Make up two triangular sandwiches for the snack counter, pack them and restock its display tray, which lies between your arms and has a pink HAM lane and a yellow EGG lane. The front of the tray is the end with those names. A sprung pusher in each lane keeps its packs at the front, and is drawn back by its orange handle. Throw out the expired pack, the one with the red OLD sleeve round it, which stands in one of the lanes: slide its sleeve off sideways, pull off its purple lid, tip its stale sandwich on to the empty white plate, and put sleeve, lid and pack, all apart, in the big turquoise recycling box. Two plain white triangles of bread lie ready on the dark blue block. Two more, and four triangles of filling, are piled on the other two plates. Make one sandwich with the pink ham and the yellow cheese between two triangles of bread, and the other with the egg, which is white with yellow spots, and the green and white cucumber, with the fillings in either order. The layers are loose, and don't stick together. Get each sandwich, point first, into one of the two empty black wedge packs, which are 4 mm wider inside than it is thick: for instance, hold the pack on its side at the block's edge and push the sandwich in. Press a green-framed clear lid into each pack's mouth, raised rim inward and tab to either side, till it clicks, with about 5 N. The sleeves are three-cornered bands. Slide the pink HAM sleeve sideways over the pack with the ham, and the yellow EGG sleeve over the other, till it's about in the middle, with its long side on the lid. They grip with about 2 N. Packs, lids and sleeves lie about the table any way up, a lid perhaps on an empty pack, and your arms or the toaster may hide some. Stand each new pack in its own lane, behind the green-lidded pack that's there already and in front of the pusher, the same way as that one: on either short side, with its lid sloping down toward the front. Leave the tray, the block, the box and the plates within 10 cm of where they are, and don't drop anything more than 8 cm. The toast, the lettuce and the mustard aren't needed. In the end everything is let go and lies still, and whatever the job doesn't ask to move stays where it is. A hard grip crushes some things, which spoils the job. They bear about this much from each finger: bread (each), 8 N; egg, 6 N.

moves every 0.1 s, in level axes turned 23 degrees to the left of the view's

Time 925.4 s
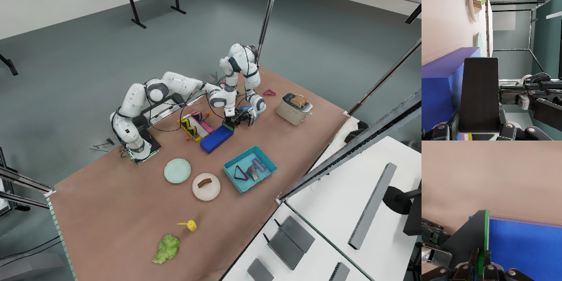C544 R543730518506600496410503457007e428627552 L552736523401506487495400499044e588624569

R499500502502500499523
R497502500501500500512
R495500497 L505502500
R495497497 L505502500
R495490497 L505502500
R495483497 L505503500
R495478497 L505505500
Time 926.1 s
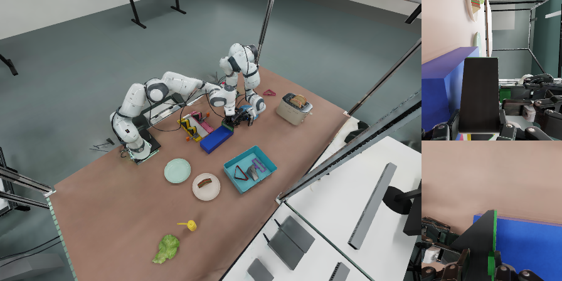C544 R545728519507600496410505457030e428627552 L551735523401505487495400499044e588624569

R494475497 L504507500
R492478498 L502509500
R487483497502501503500 L501512501
R483490495502501504500 L501513501
R481494493502501504500 L502514500
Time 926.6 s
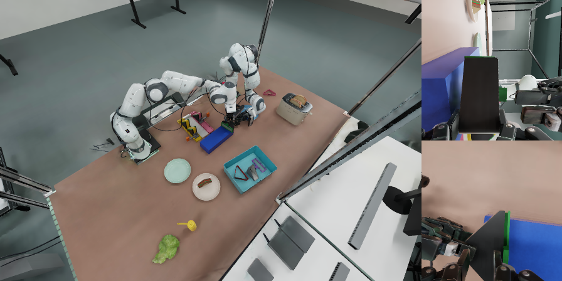C544 R548723521509599496410507456030e428627552 L551735523401505487495400499044e588624569

R480496492502501504500 L503514500
R480496492502501504500 L503514500
R482496493502501503500 L504513500
R486497496 L503513500
R491499501502500502540 L504512500500500500524
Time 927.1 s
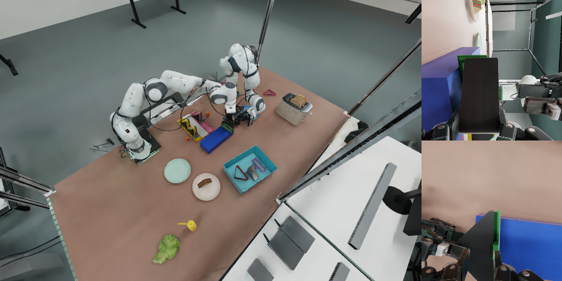C544 R544722519506600497409505458030e427626551 L551736523401505486495400499044e588624569

R496501506501500502540 L503512499500500500524
R503503511501499503540 L503511499500500500524
R509504515501499503540 L502508499500501500518
R514504518501499503527 L503505499499501500506
R519505518501500503514 L505502500
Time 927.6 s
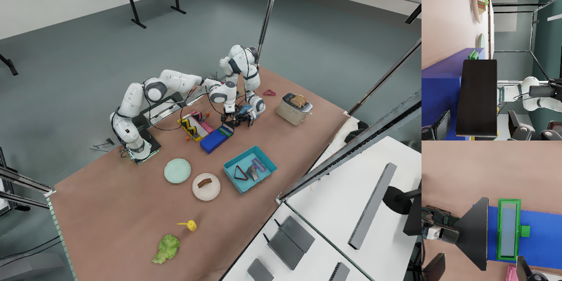C544 R542721523502600500409502458083e427625551 L552739522401506486494400497068e588626567

R522507514 L513499503
R522510510500501502500 L522498505
R521512505 L531492508
R519512502 L538487511
R517511500 L537475512499503500500
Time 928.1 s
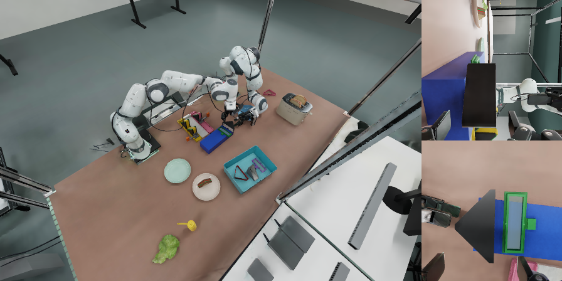C544 R544721526499600501409499458083e429628551 L561738522401505484495400498068e591627566

R515509500 L533466511499503500500
R514508501 L523463510499503499500
R514508502 L514462510499503499500
R514507502 L505469510
R513503502 L500476511
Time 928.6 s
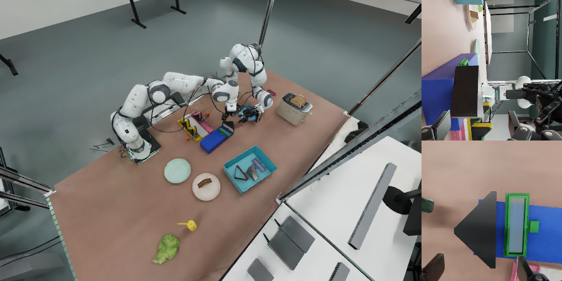C544 R545724526498600501409499459083e431631551 L569730522401505485495400501068e595623567

R511498502 L498484512
R507494503 L497488512503502500500
R503493503 L497490512503502500500
R500494502 L498490509
R498497500 L498491505
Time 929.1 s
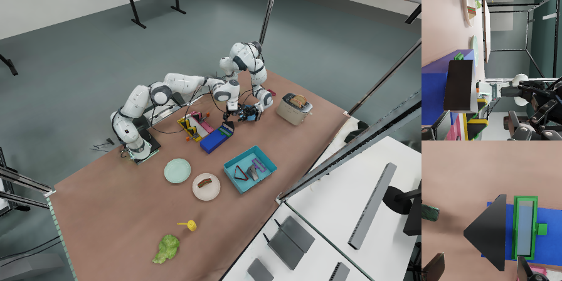C544 R548724527500600500409500458083e432633550 L569728525401504487496400499068e595621569

R497499499 L499494502
R496499499 L499499500
R496499500 L499502500
R497499500 L500504500
R497499501 L500504499
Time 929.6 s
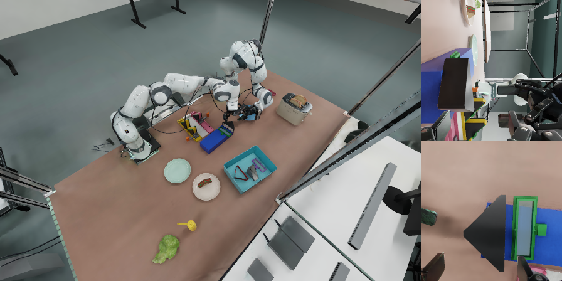C544 R548724526500600500409500458083e432633550 L569726525401505487495400499068e596619571

R497499501 L501503499
R497499501 L501503499
R497499501 L501503499
R497499501 L501503499
R497500501 L501503499
R498500501 L501503499
L501503499
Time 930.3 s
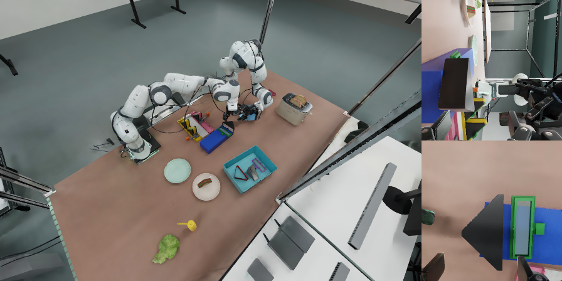C544 R547723526500600501409500459083e432633550 L569726525401505487495400499068e596619571

L501503499
L501502499
L500502499
hold
hold
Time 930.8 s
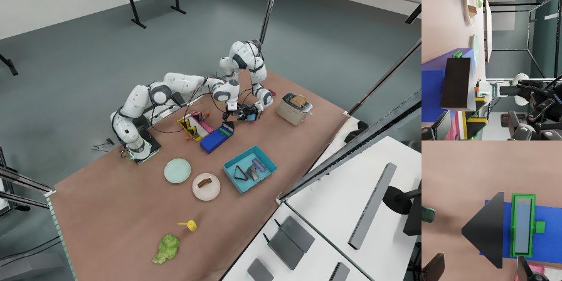C544 R547724527499600501409500458083e432633551 L569727526401506487495400498068e595619571

R501500498
R501500498
R501500498
R501500498
R501500498
R499495497503496499460
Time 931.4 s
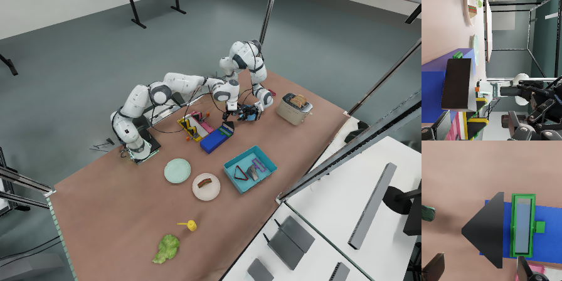C544 R547724527499600501409500458083e431632550 L569727525401506487494400498068e595619571

R497490496507492498460
R493479494515484495461
R489469493521479493477
R485461492526474489493 L500501500
R481455493527472486500 L499502499
